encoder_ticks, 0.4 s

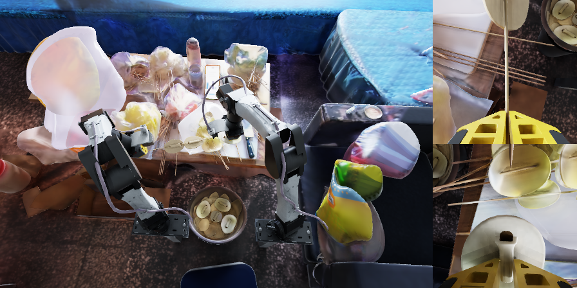R joints 30 118 102 -71 -1 -76, 352 -19 550, 3 5 -100, 96 29 4, 8. L joints 36 99 71 -74 28 113, 257 320 554, 14 -48 -87, -96 -27 0, 1. Camera -138 17 1363, 48 2 -88, 5 -100 0
2391,3394,3207,1243,2032,1179,8,2454,3169,2856,1205,2371,3333,1

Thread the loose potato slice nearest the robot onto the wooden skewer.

2395,3410,3224,1244,2056,1189,0,2454,3169,2856,1205,2371,3333,0
